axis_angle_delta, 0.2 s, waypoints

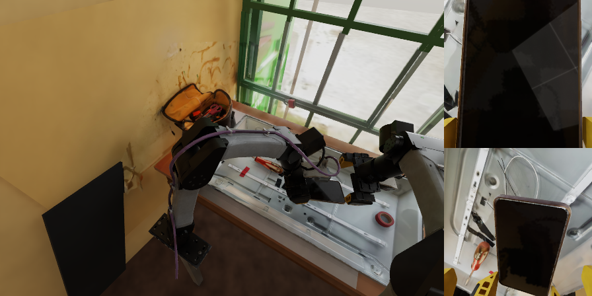R 376 -133 180, 18 27 -95, -84 -46 -29, 92. L 330 -18 118, 20 -38 -90, -88 -47 0, 89. Camera -119 4 722, 56 36 -75, 54 -84 0

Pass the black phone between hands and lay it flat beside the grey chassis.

right position: -0.2 -0.1 -1.0; rotation: -0.57 0.79 -0.22 2.7; gripper: 9.3
left position: 0.7 -1.4 1.8; rotation: -0.84 -0.54 -0.04 4.0; gripper: 4.9
